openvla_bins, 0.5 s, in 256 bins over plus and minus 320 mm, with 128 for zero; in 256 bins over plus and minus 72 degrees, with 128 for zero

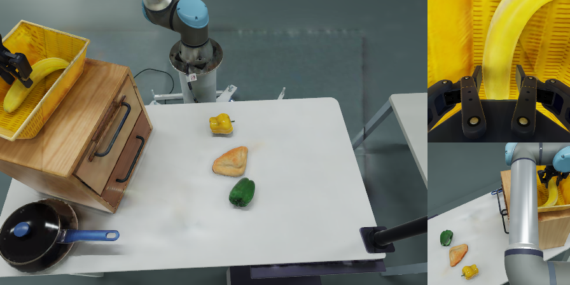R -476 -151 672, 1 47 88, 97 21 -12, 47. Camera 887, -1 -47 -88

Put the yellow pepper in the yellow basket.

128 123 119 128 128 128 138
